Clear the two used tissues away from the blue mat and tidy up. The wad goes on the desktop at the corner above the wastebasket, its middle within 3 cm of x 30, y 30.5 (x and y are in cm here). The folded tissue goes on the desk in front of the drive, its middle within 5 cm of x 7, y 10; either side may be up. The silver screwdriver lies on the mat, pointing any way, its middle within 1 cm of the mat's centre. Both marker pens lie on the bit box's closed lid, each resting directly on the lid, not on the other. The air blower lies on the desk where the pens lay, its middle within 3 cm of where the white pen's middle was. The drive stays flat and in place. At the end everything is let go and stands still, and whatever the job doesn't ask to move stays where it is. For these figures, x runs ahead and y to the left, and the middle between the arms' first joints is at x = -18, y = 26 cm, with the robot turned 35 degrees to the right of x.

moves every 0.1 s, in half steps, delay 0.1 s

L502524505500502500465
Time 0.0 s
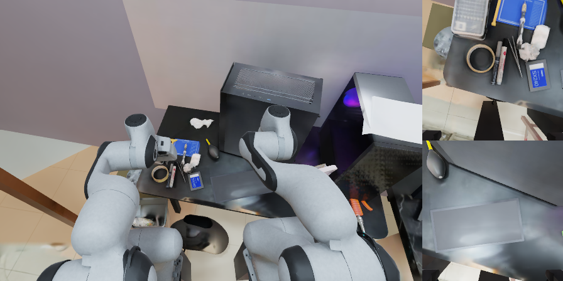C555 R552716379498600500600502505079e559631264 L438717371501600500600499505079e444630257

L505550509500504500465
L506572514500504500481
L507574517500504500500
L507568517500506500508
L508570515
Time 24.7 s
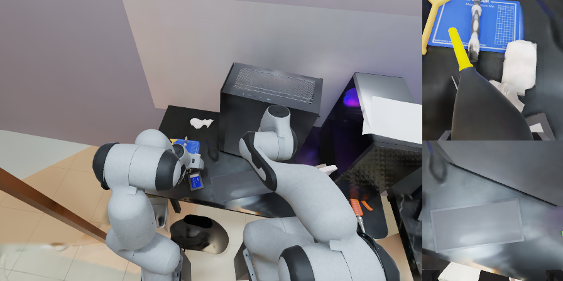C555 R552716379498600500600502505079e559631264 L462770394502596527600500492041e451632323

L467512472500496500490
L464526473500494500490
L455534464500494500490
L472518480
L492522498502498501490
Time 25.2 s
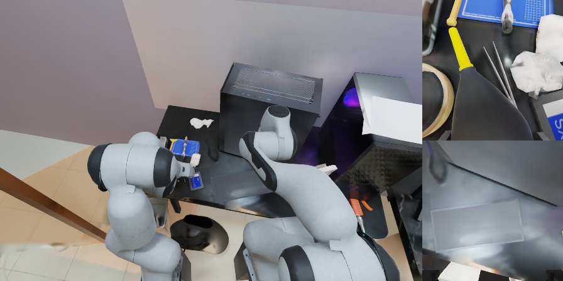C555 R552716379498600500600502505079e559631264 L451774385501596527600500497041e449633324

L504530504
L502538501
L499528502501496498490
L499518502
L501512503
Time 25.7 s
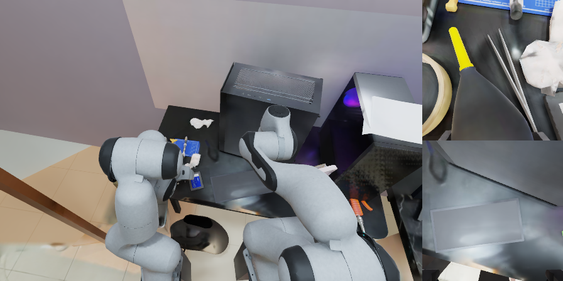C555 R552716379498600500600502505079e559631264 L451781385501596528600500499041e451638332

L502514501
L501512503
L499516502
L502516501
L502512501
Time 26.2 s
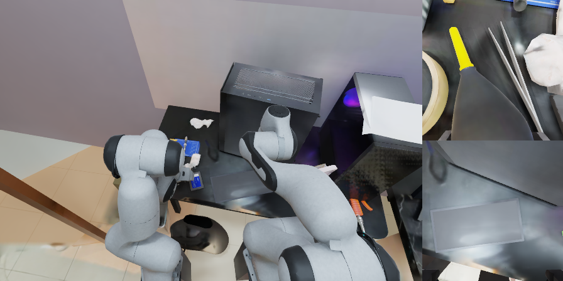C555 R552716379498600500600502505079e559631264 L450784385501596527600500499041e452640336

L502506501
hold
hold
hold
L501500503500500500523
L501500503500500500523
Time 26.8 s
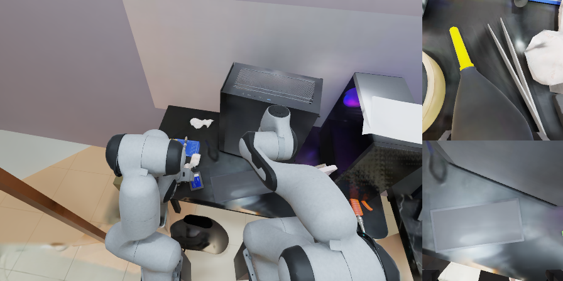C555 R552716379498600500600502505079e559631264 L451786385501596528600499499043e452641337

L500500500500500500518
hold
hold
hold
hold
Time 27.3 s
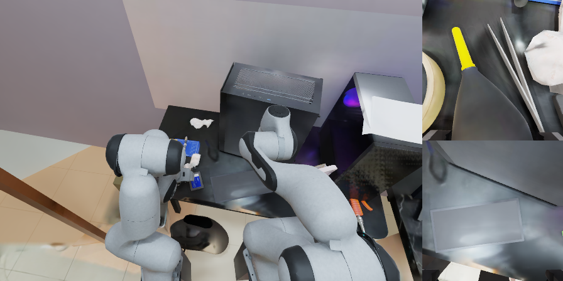C555 R552716379498600500600502505079e559631264 L451786385501596528600499499063e452641336

hold
L499474502
L500450500
L510422512492504503500
L522418522483510503500
L540454546481510502500
L540492555484508501500
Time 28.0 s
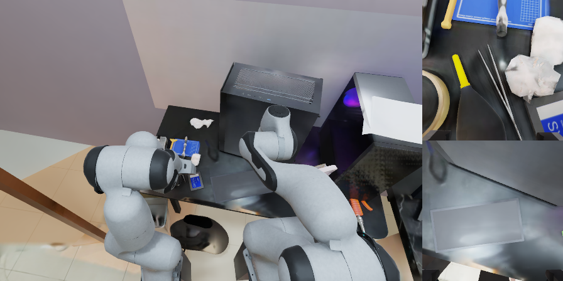C555 R552716379498600500600502505079e559631264 L454771389501598522600500495063e447632322

L547524554486508502500
L533514532491506500500
L524500537492504503500
L527504536488506501500
L541510547487508500500
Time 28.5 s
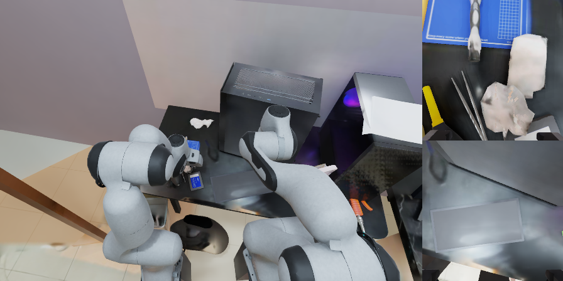C555 R552716379498600500600502505079e559631264 L463772399501599512599501488063e447634326

L530508535491504500500
L513506524495502502500
L513504520495504502500
L519504525493504501500
L517506520495502502500
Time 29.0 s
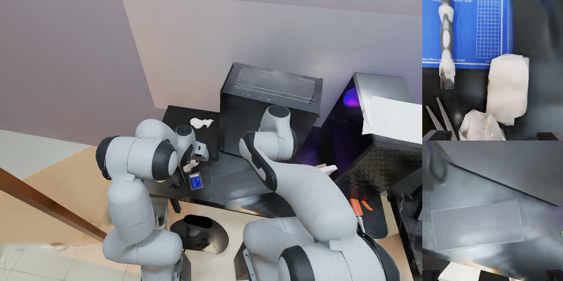C555 R552716379498600500600502505079e559631264 L470774407501600505599500484063e448638332

L511504514496502500500
L507502508
L505502509
L505502509497502501500
L508504511
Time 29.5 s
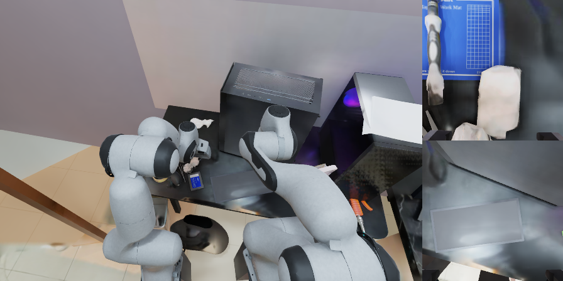C555 R552716379498600500600502505079e559631264 L472774411501600502599499483063e449639335

L509504513496502503500
L505502507
hold
hold
hold
